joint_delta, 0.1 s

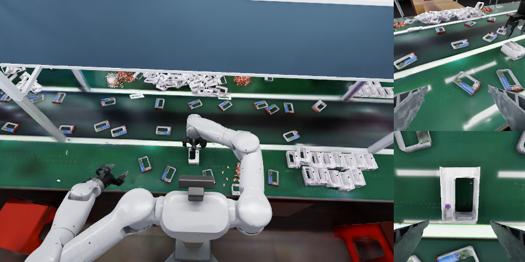R joints -9 -82 -15 -64 -12 -32 68, 452 15 91, -1 1 -100, -1 100 1, 82. L joints 12 42 26 -120 -59 -5 -28, 254 399 187, 75 -32 -58, -40 -92 -2, 83. Camera -147 10 1258, 52 -1 -85, 3 -100 3

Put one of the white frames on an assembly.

R501496500502500499504500
